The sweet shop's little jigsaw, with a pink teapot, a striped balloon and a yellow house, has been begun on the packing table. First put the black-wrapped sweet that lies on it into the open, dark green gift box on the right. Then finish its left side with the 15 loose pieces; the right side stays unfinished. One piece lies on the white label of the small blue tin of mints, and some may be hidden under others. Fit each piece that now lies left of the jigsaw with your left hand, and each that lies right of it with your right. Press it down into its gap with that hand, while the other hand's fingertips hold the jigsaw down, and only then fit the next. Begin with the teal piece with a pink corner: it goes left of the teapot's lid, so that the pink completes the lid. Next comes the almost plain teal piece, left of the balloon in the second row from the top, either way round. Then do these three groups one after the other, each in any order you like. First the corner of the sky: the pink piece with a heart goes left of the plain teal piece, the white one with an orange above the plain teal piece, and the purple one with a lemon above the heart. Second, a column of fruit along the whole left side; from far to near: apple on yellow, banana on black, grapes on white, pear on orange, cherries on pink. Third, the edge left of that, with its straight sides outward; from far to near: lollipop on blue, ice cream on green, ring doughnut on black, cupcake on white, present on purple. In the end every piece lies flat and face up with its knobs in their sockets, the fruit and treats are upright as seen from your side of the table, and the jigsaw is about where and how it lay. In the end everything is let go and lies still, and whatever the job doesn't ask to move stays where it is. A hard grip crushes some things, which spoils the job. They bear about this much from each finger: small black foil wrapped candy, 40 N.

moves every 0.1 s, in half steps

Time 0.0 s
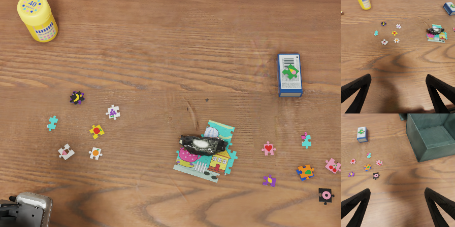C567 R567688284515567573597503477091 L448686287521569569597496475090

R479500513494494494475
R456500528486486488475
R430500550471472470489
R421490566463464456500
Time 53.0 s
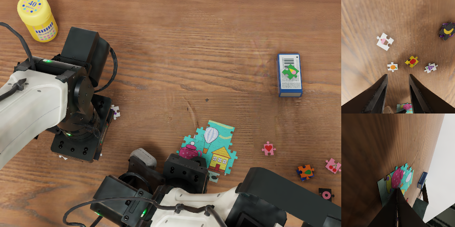C567 R501712319533559574519419556000 L457706325501600507528493596034

R510560466473498503500 L498506496497492498500
R509560468473498503500 L498506496497494498500
R510560466473498503500 L499506497497496498500
R510560466473498503500 L499506497
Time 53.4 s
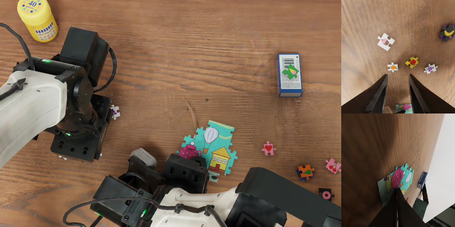C567 R501712319533559574519419556000 L457706325501600507526493596034

R510560466471496502500 L499506497
R510560466471496502500 L499506497
R510560466473498503500 L499506497
R508560465473498503500 L499506497
R510560466473498503500 L499506497
R510560466471498502500 L499504497
R510560466473498503500 L499504497
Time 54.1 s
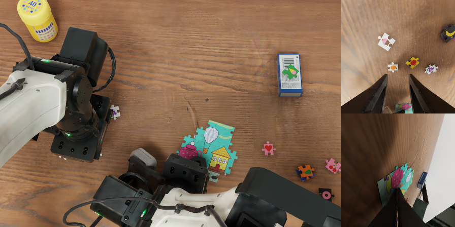C567 R501712319533559574519419556000 L457707325502600506525494597034

R507560467473496503500
R510560466471496502500
R510560466471498502500
R510560466473498503500
R507560467473498503500 L498516496495500502500
R510560466471498502500 L497532494490498501500
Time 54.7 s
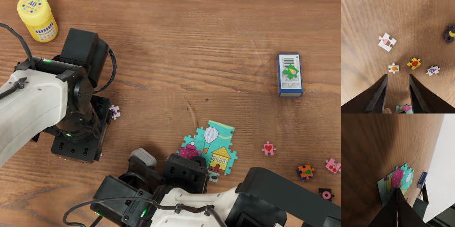C567 R501712319533559574519419556000 L457708324501600504525496597034

R510560466473498503500 L496536491487498502500
R507560467473498503500 L498528492490500501500
R509560468473498503500 L500518496
R509560468473498503500 L499514497497500501500
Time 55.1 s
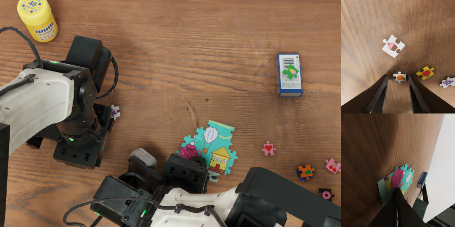C567 R501712319533559574519419556000 L456713322500600498525502597034

R510560466473496503500 L500510500
R510560466473496503500 L500508500
R510560466471498502500 L500508500
R510560466473498503500 L500508500
R510560466473498503500 L500508500
R510560466471498502500 L500508500
R510560466471496502500 L500508500497500501478
R507560467473496503500 L500506500497500501478
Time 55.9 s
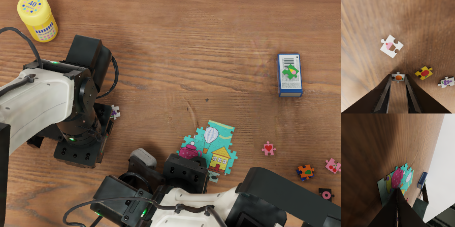C567 R501712319533559574519419556000 L456713323500600499525501597021

R510560466473498503500 L501506498497500501490
R510560466473498503500 L501506498497500501495
R510560466473498503500 L499506497497500501495
R510560466473496503500 L501506498497500501495
R510560466471496502500 L499506497497500501505
R510560466471498502500 L499506497
R510560466473498503500 L499506497
R507560467473498503500 L499506497
R510560466473498503500 L501496503501500498500
R510560466473496503500 L502486505505500498500
R510560466473498503500 L501476510508500498500
R510560466472498500500 L504468514514500496500
R510560466473498503500 L516452521514500496500
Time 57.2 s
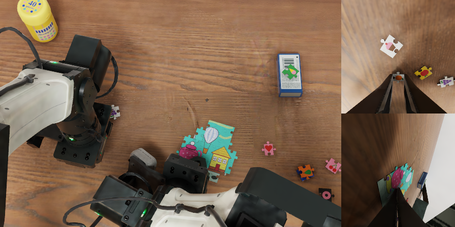C567 R501712319533559574519419556000 L456712323500600499525501597018

R507560467473498503500 L530436524511502497500
R509560468473498503500 L575442538508504498500
R509560468473498503500 L620450556514506496500
R510560466473496503500 L643468556511506497500
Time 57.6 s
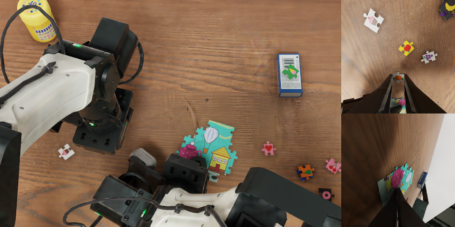C567 R501712319533559574519419556000 L468707327501600501529499596018

R508560465473496503500 L642484541504504498500
R510560466471498502500 L639484542503502499500
R510560466473498503500 L643482544504502498500
R510560466473498503500 L633484541505502496500
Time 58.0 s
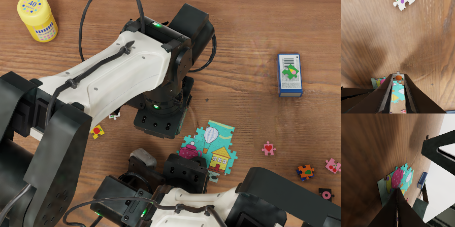C567 R501712319533559574519419556000 L490707332500600498533502594018

R510560466471496502500 L618486535505500496500
R510560466471496502500 L580498525505498496500
R510560466473498503500 L553508516505498496500
R508560465473498503500 L529508510
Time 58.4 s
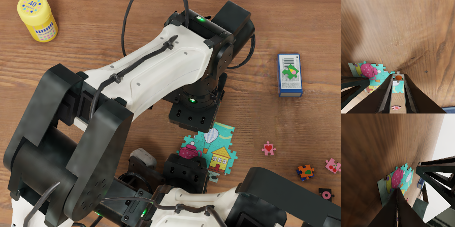C567 R501712319533559574518419556000 L500710334499600497533503594018

R510560466473498503500 L523500508
R510560466473498503500 L522494510505502496500
R510560466473498503500 L521496507
R510560466473498503500 L519496506503502499500
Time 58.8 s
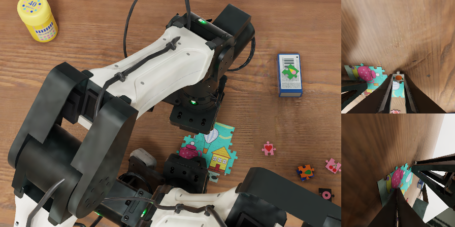C567 R501712319533559574518419556000 L500712334498600496532504595018

R510560466471496502500 L519494506
R510560466473496503500 L522490510506502497500
R510560466473498503500 L521490507505502496500
R510560466473498503500 L519490506
R510560466473498503500 L519490506
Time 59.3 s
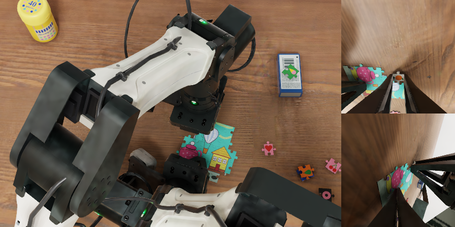C567 R501712319533559574518419556000 L501713334498600496532504595018

R510560466471496502500 L519490506
R510560466471496502500 L518490505
R510560466473498503500 L511490504
R508560465473498503500 L506494506
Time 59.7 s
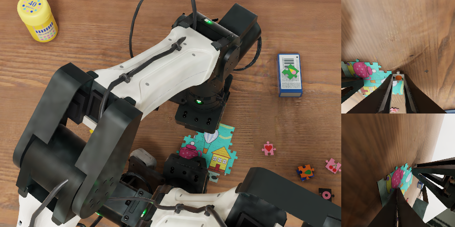C567 R501712319533559574518419556000 L503712335499600498533502594018

R510560466473498503500 L501496503
R510560466473498503500
R510560466473498503500
R510560466471496502500
R510560466473498503500 L496502500501496503500
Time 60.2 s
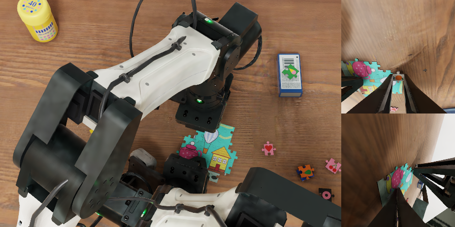C567 R501712319533559574518419556000 L503712335499600498533502594018

R510560466473498503500 L492504498500494504500
R510560466473498503500 L492504498500494504500
R510560466473496503500 L494504499
R510560466473496503500 L494504499
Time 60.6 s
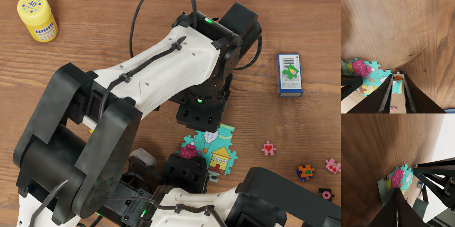C567 R501712319533559574518419556000 L503712335499600498531502595018

R510560466471498502500 L494504499
R510560466473498503500 L494504499
R510560466473498503500 L494504499
R510560466473496503500 L494504499
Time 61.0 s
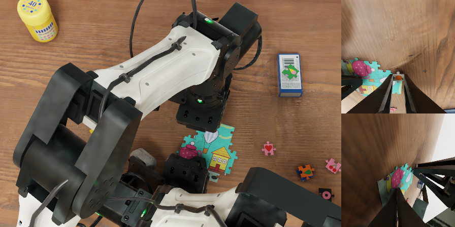C567 R501712319533559574518419556000 L503712335499600498530502595018

R510560466473498503500 L494504499
R510560466471498502500 L495504497
R510560466473498503500 L497504498
R507560467473498503500 L497504498
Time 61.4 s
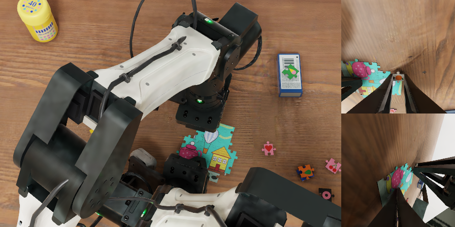C567 R501712319533559574518419556000 L502712335498600499530502595018

R508560465473496503500 L498502496
R510560466473498503500
R510560466471498502500
R510560466473496503500
R507560467473496503500
R510560466472496500500
R510560466473498503500
R510560466473498503500
R510560466473498503500
R510560466471498502500
R510560466471496502500
R507560467473498503500
R510560466473498503500 L499498497
R510560466473498503500
R510560466473498503500
R510560466473498503500 L500496500
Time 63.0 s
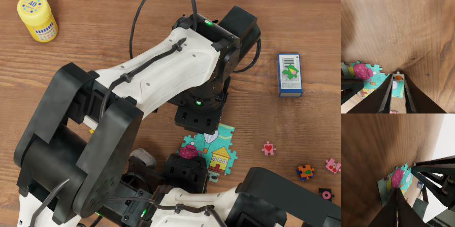C567 R501712319533559574518419556000 L502713335497600498530503595018

R510560466471498502500 L500496500
R510560466471498502500 L500496500
R507560467473498503500 L500496500
R507560467473498503500
R507560467473498503500
R507560467473498503500
R507560467473498503500 L502496501
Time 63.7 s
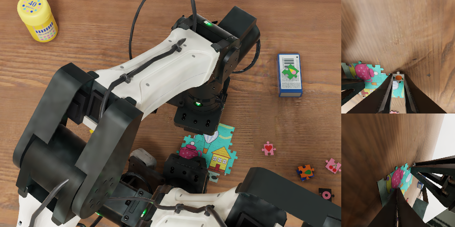C567 R501712319533559574518419556000 L502713334497600497530503595018

R507560467473498503500 L502496501
R507560467473498503500 L502496501
R507560467473498503500 L502496501
R507560467473498503500
R507560467473498503500 L503496502
R507560467473498503500 L503498502
R507560467473498503500 L502496504
R509560468473498503500 L502496504
R507560467473498503500 L502498504
R510560466473496503500 L502498504
R510560466473498503500 L502498504
R510560466471498502500 L501498503
R510560466473498503500
R509560468473498503500 L502498501
R510560466473496503500 L502498501
R510560466473496503500
R510560466471498502500 L502496504501502498500
R510560466473498503500 L505496507504506498500
R510560466473498503500 L505496507504506498500
R510560466471496502500 L503496506504506498500
R510560466471498502500 L502496505
R510560466473498503500 L502496504
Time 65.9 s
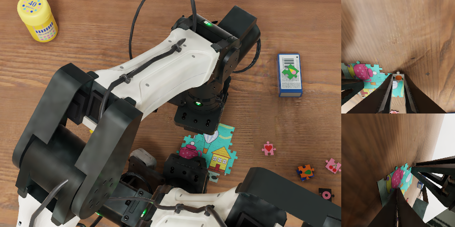C567 R501712319533559574518419556000 L502712335498600498532502595018

R508560465473498503500 L501496503
R510560466471496502500 L501498503
R510560466473498503500
R510560466473498503500
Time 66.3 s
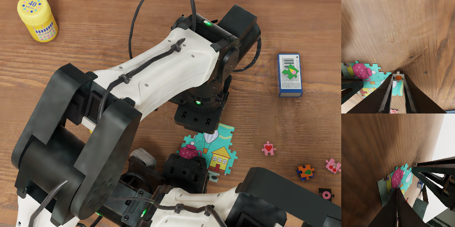C567 R501712319533559574519419556000 L502712335498600499533501594018

R510560466473498503500
R510560466471496502500
R510560466471498502500 L498500499500500500514
R510560466473498503500 L498500499500500500512
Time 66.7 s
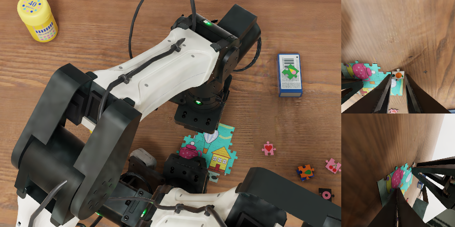C567 R501712319533559574519419556000 L502712335499600499533501594027

R507560467473498503500 L498502499499500502507
R510560466473496503500 L497502498
R510560466473498503500 L498502499
R510560466471498502500
R510560466473496503500 L499494502501498498500
R507560467473498503500 L502486504
R510560466471498502500 L502482504504500498500
R510560466473498503500 L503478506505500496500
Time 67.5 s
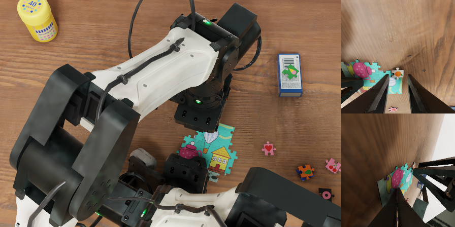C567 R501712319533559574519419556000 L503711336499600500533500594030

R507560467473498503500 L501480514511498497500
R510560466472496500500 L498486520514498499500
R508560465473496503500 L496494516512498500500
R510560466473498503500 L492500507505498503500
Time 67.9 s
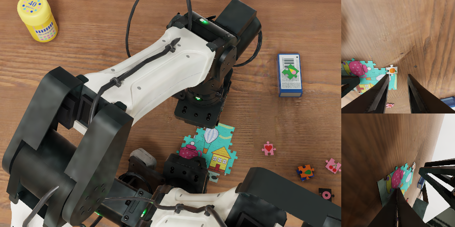C567 R501712319533559574519419556000 L503709338501600506533494594030

R510560466473498503500 L495500502
R510560466473498503500 L496500502
R510560466471496502500
R510560466471498502500
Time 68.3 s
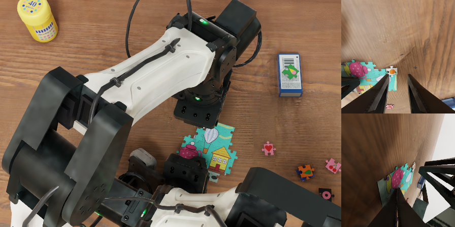C567 R501712319533559574519419556000 L503709338500600507533494594030

R510560466473498503500
R508560465473498503500
R510560466473498503500 L498502499500498500470
R510560466473498503500 L498504499500500500470
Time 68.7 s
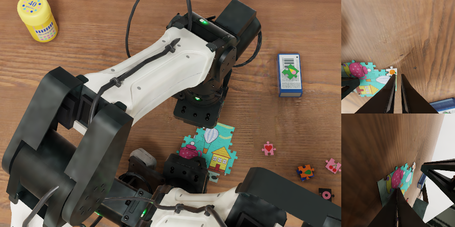C567 R501712319533559574519419556000 L502709338500600507533494594004

R510560466473498503500 L498508496499500502491
R510560466471498502500 L498510499
R510560466471498502500 L499514497497500501500
R507560467473496503500 L498518496
R507560467473498503500 L497522494494500503500
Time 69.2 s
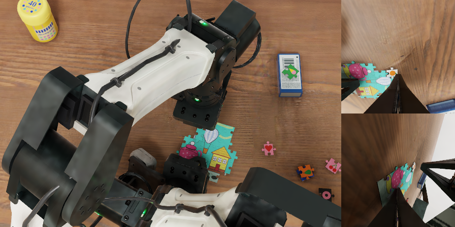C567 R501712319533559574519419556000 L502709338500600507533494594000

R510560466472498500500 L495526493494500503500
R510560466473498503500 L497528494494500503500
R507560467473498503500 L495532493493500505500
R508560465473498503500 L495532493493500505500
R509560468473498503500 L495530493493500505500
R507560467473498503500 L495530493493500505500
R510560466473496503500 L495530493493500505500
R508560465473496503500 L495526493494500503500
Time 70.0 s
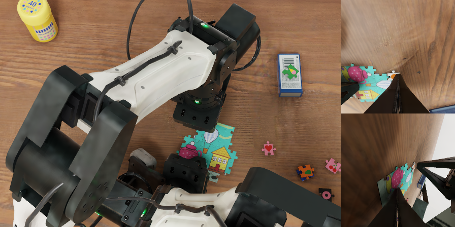C567 R501712319533559574518419556000 L502712337498600505533496594000

R510560466471498502500 L498516496
R510560466473498503500 L499506497
R510560466473498503500 L501506498
R510560466473498503500 L501506498
R510560466473498503500 L501506498
R510560466473496503500 L501506498
R510560466473498503500 L501506498
R510560466471498502500 L501504498
R510560466473498503500 L501504498
R507560467473498503500 L501504498
R510560466473498503500 L503502490495500497500
R510560466473496503500 L506500485491500495500
R510560466473496503500 L510496483491500492500
R510560466471498502500 L514492480490500490500
R510560466473498503500 L514490483490500490500
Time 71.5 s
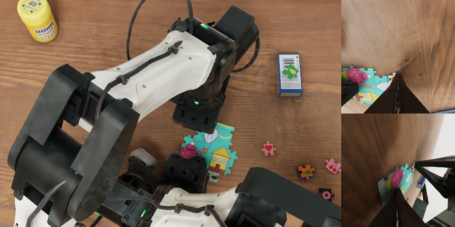C567 R501712319533559574518419556000 L502712337499600504533497594000

R510560466473498503500 L513486485492500491500
R510560466473496503500 L513484485494502490500
R510560466473498503500 L512482491496502491500
R510560466471498502500 L509480492498500492500
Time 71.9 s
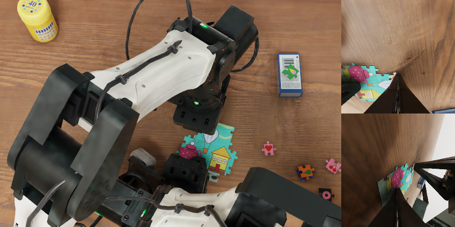C567 R501712319533559574518419556000 L502712336500600502533498594000

R510560466473498503500 L510478494499500493500
R508560465473498503500 L510474494499500493500
R510560466473496503500 L509472496500500491500
R510560466473498503500 L511468497502500492500
R510560466471498502500 L511464497503500490500
R510560466473498503500 L507464495503500495500
R507560467473498503500 L503466495503500499500
R510560466473498503500 L505466496
R510560466473498503500 L506466497
R510560466473496503500 L508466498
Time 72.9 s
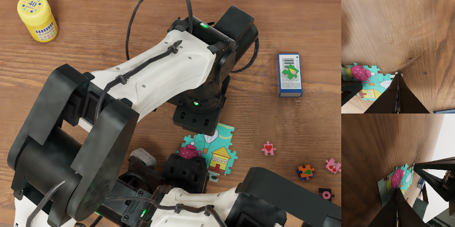C567 R501712319533559574518419556000 L502712335500600501533499594000

R510560466473496503500 L507466499505500496500
R510560466471498502500 L507466499505500496500
R510560466473498503500 L508468502505500496500
R508560465473498503500 L510470506506500494500
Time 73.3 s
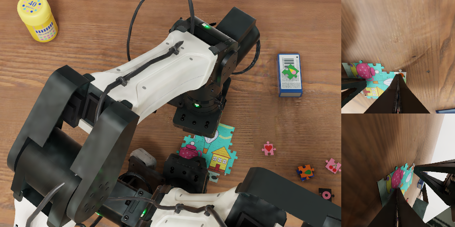C567 R501712319533559574518419556000 L502711334499600500533501594000

R510560466473496503500 L508474509506500494500
R510560466473498503500 L506482510505500496500
R510560466471498502500 L503490506
R510560466473498503500 L502496505
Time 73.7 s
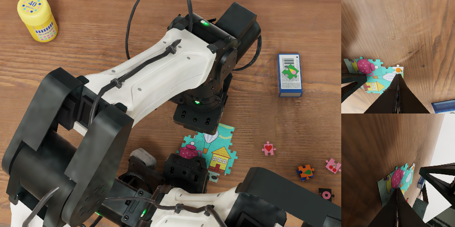C567 R501712319533559574518419556000 L503709335501600502533498594000

R507560467473498503500 L502496504
R510560466473496503500 L502496504
R510560466473498503500 L501498503
R510560466471498502500
R510560466473498503500
R507560467473498503500 L502508504502500497500
R510560466473496503500 L509516505504500493500
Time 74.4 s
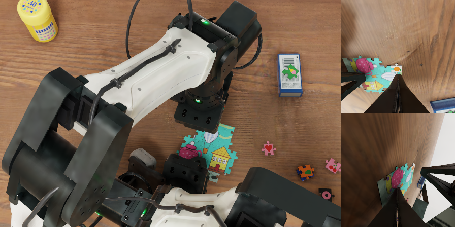C567 R501712319533559574518419556000 L504708336502600503533496594000

R510560466473498503500 L504522500500500496500
R510560466471498502500 L493530487495500502500
R510560466473498503500 L488536481492500507500
R507560467473496503500 L488540481492500507500
R510560466473498503500 L485542482491500508500
R510560466473498503500 L485546482491500508500
R510560466473498503500 L485546482489500507500
R510560466473498503500 L485546482489500507500
R510560466473496503500 L479560472485500510500
R510560466471498502500 L472574464482500515500
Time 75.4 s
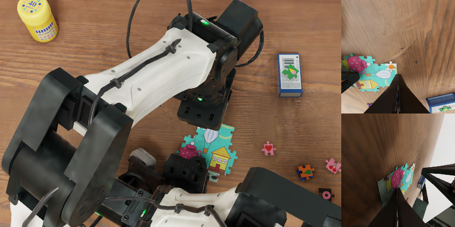C567 R501712319533559574518419556000 L505709337504600505533494594000

R510560466471498502500 L461596451476500518500
R510560466473498503500 L454610444471500523500
R507560467473498503500 L460596452475500520500
R510560466473496503500 L468578459479500516500
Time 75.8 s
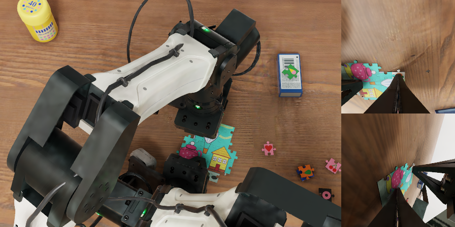C567 R501712319533559574518419556000 L503713334501600501533499594000

R507560467473496503500 L470578460481500517500
R510560466471498502500 L469578462479500516500
R510560466473498503500 L467578461479500516500
R508560465473498503500 L469578462480500514500
R510560466473498503500 L469578462482500515500
R510560466473498503500 L468578459479500516500
R501514487490498506500 L487524483493500505500
R492468507507500508500 L505472507506500494500
R492462507507500511500 L507466508508500493500
R489456507508500514500 L508462509508500493500
R489456507508500514500 L502464505507510495500
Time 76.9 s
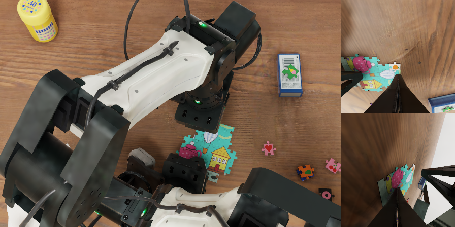C567 R500712319531560573520420557000 L504707336504600505533494594000

R492456509509502512500 L497468505508522498500
R502440508504500509500 L480464503517554498500
R512424507498498508500 L462460502525584500500
R539426483472488509500 L438464495531604506500
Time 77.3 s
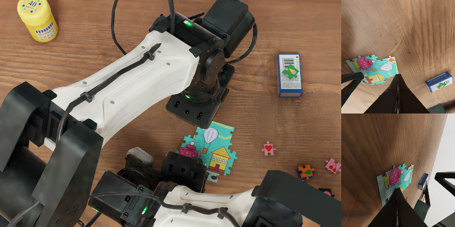C567 R500708318528565570521424562000 L503698337512598515554481582000

R568442460450482511500 L422472495533614512500
R591468462431472512539 L416478489535618520500
R591488473423464514539 L419480484537620523500
R587498513422458516522 L429484476542622528500
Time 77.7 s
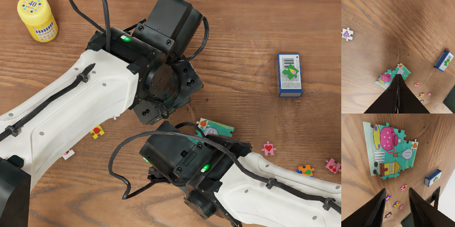C567 R515703315520588543520453586038 L491690337519594528588471537000

R581500539424450521500 L435488468544620532500
R559496559437450526500 L447500459546618537500
R537496565448448530500 L456510452546616540500
R518510533467456522500 L471526449549612544500
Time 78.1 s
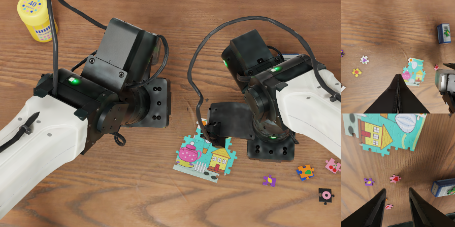C567 R529704324505599509509490599038 L483685332527587542596481478000

R507518516483468518500 L483536449551610547500
R501508503497480510500 L501548450551606552500
R496498502502488505500 L513556452554602556500
R502494504503494502500 L529566457556598559500
